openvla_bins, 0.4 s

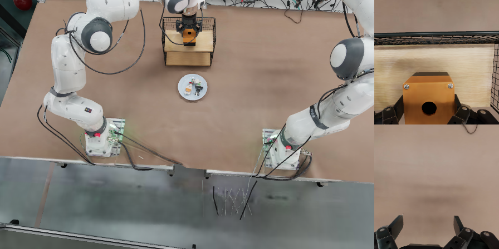R 578 -570 1021, 4 36 93, 100 -1 -4, 83. L 14 -509 1202, 2 33 94, 100 0 -2, 72. Camera 1209, 0 -30 -95

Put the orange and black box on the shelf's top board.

128 128 128 128 128 128 255 128 128 128 129 128 128 99
